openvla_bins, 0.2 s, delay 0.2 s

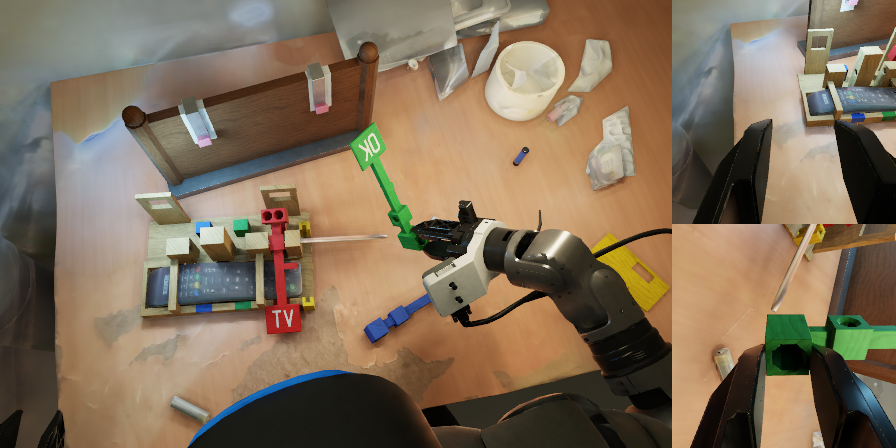R 108 17 627, -64 -10 76, -43 -77 -47, 22. L -285 189 477, 2 -76 65, 100 1 -1, 35. Camera 687, 0 -34 -94

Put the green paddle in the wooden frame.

119 125 125 146 134 105 0 128 128 128 128 128 128 109
